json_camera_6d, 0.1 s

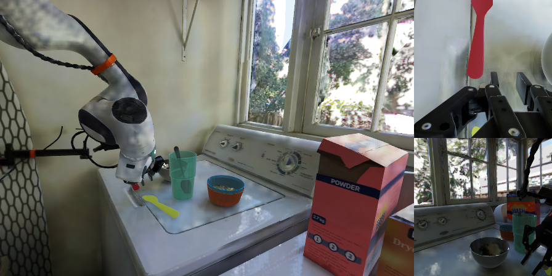R -207 142 709, -14 58 80, 80 -41 44, 24. Camera 301, 5 -99 -16
{"arm": {"position": [-0.207, 0.142, 0.709], "rotation": [-0.584, -0.699, 0.412, 0.800, -0.411, 0.437], "gripper": 0.024}}

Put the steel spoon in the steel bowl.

{"arm": {"position": [-0.209, 0.097, 0.694], "rotation": [-0.655, -0.642, 0.398, 0.735, -0.421, 0.531], "gripper": 0.024}}
